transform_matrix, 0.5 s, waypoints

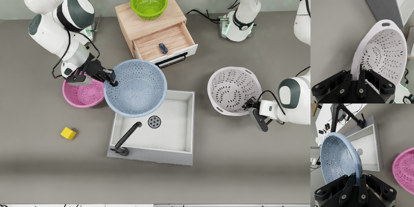R 482 -180 299, 16 49 -86, -22 -83 -52, 12. L 537 472 88, -37 -28 -89, -70 -54 46, 15. Camera 843 23 1026, -34 -3 -94, 1 100 -4
right matrix: 0.962 -0.222 0.161 0.482 -0.273 -0.828 0.490 -0.180 0.024 -0.515 -0.857 0.299; gripper: 0.012
left matrix: 0.604 -0.705 -0.372 0.537 -0.797 -0.536 -0.277 0.472 -0.004 0.464 -0.886 0.088; gripper: 0.015

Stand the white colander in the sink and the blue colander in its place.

right matrix: 0.962 -0.221 0.161 0.482 -0.272 -0.828 0.490 -0.180 0.025 -0.515 -0.857 0.299; gripper: 0.000
left matrix: 0.961 -0.242 -0.132 0.675 -0.275 -0.847 -0.454 0.492 -0.002 0.473 -0.881 0.195; gripper: 0.000
